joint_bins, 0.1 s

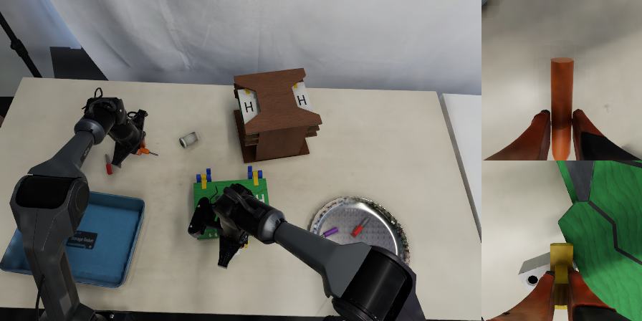R joints 50 108 -75 2 64 -21, 206 -10 102, -1 -2 -100, 96 -29 0, 9. L joints -3 127 -96 -5 57 -71, 463 272 56, 13 -5 -99, 94 -31 14, 14. Camera 7 -12 878, 46 -1 -89, 3 -100 2

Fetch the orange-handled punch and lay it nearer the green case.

128 129 128 129 128 113 0 128 128 128 128 128 128 0
